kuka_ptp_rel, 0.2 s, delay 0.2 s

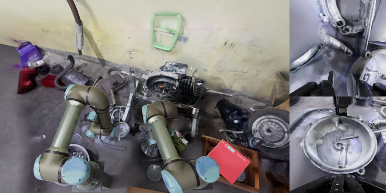R joints 105 13 83 -207 -49 -239, 435 130 15, 9 70 -70, 99 -13 0, 0. L joints 82 -2 104 -197 -111 -192, 453 281 43, 2 -37 -93, 6 -93 37, 36. Camera -114 -8 1547, 52 -1 -85, -1 -100 0

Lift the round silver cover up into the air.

R: GRIP(0.1)
L: PTP_REL {A1 -0.12, A2 -0.18, A3 0.19, A4 -0.06, A5 0.02, A6 -0.15}
